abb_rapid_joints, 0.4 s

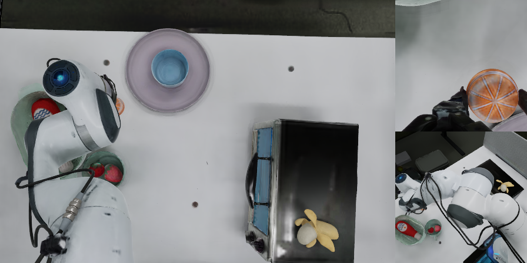R joints 25 40 -3 -98 1 138 -77, 618 249 74, 1 -1 -100, 99 16 1, 54. Camera 497 33 1061, 5 -3 -100, 1 -100 3
MoveAbsJ [25.4,40.3,-3.4,-97.9,1.3,137.9,-77.0], vmax, fine, tool0;
g_MoveTo 54.0;

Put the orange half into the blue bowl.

MoveAbsJ [17.1,39.3,-3.4,-92.2,1.4,133.0,-85.5], vmax, fine, tool0;
g_MoveTo 13.2;
